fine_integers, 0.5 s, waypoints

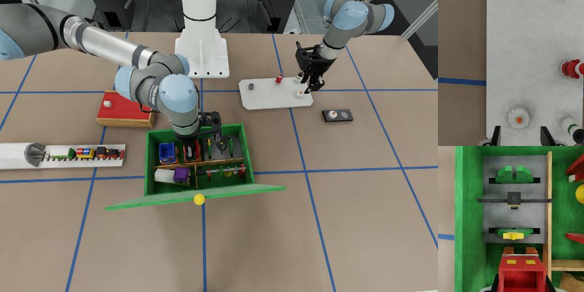R 523 -44 73, -1 1 -100, 100 7 -1, 57. L 244 447 71, 0 1 -100, -100 -6 0, 54. Camera 804 7 707, -41 7 -91, 6 100 5
52260,-4443,7275,-21387,-22855,-10,5670,24403,44695,7082,-22806,21530,128,5394

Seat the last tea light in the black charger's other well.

52254,-4413,7319,-21387,-22856,-24,1673,24336,44493,2929,-22808,21548,98,5402
